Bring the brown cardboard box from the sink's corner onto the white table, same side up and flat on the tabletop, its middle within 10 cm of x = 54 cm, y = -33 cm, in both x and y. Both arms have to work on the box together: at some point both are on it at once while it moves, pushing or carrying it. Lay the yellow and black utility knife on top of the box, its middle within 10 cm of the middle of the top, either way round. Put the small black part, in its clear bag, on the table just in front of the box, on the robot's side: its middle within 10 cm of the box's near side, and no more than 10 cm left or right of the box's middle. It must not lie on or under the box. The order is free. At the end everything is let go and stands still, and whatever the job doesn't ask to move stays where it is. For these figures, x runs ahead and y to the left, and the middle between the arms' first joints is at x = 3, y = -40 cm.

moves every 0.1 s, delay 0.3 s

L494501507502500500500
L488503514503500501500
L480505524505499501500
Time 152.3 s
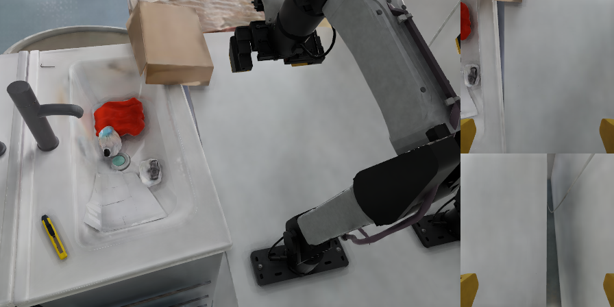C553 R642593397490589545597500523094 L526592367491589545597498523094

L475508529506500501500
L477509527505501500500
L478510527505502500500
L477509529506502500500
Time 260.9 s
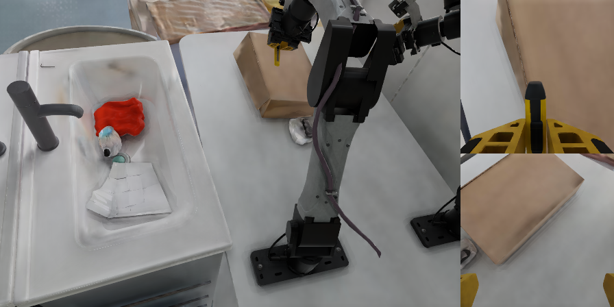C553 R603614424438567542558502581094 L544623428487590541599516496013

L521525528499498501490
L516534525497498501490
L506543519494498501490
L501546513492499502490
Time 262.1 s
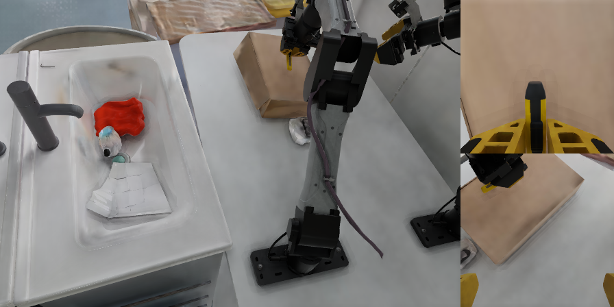C553 R603614424438567542558502581094 L555638441486593534599516496013

L495525502497500501490
L495522502
L495519504
L495517503
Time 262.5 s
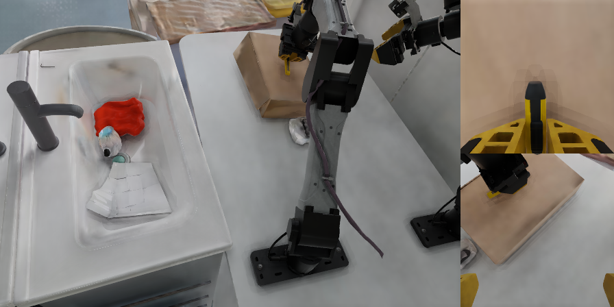C553 R603614424438567542558502581094 L555643441486594532599516496013

L495513503
L495511503499500501529
L495510503499500501529
L495510503499500501520
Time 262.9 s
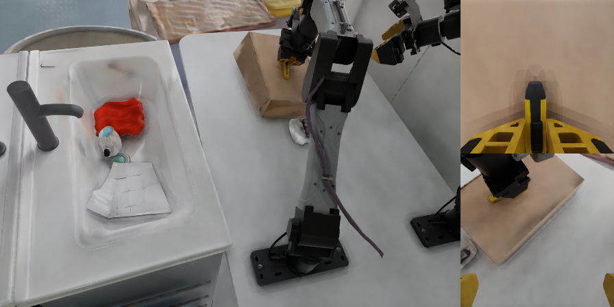C553 R603614424438567542558502581094 L555646441486594532599516496013

L495510503
L496510503
L496510503
L496510502
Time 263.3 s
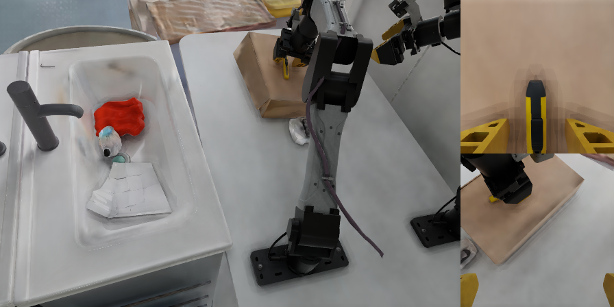C553 R603614424438567542558502581094 L555646441486594532599516496041

L497507502
L498506502
L498506501
L498506500
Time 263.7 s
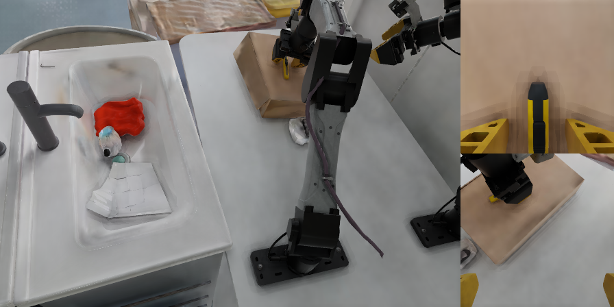C553 R603614424438567542558502581094 L555646442486594531599516496041

L498505499
L498505499
L498505499
L498505499
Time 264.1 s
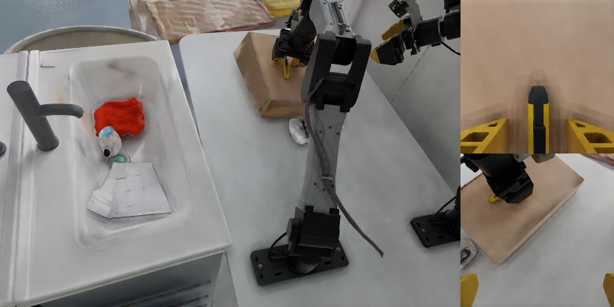C553 R603614424438567542558502581094 L554647442486594532599517496041

L499504499
L499504499
L499504499
L499504499
L499504499
L499504499
L499504499
L499504499
L499504499
L499494499501500500500
L499485499503500500500
L499468498505500500500
L499451496508500500500
L492439488509498500506
L485427479510497500506
L487430481510497500500
L486436477509497500500
L486448471506498500500
L482456465504497500500
L488457476506498499500
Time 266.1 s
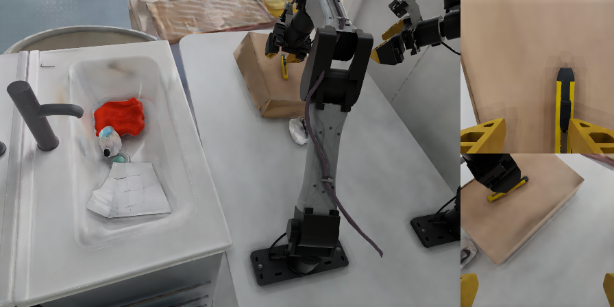C553 R603614424438567542558502581094 L548639438483593533598518500047

L487455476507498500500
L486456473506498500500
L482458466505497500500
L488457476506498500500
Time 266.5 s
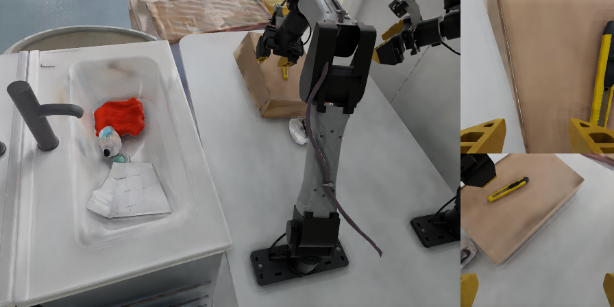C553 R603614424438567542558502581094 L540638429481594527598519504047

L487459475506498500500
L487461472505499500500
L482462465504498500500
L489461474506499500500
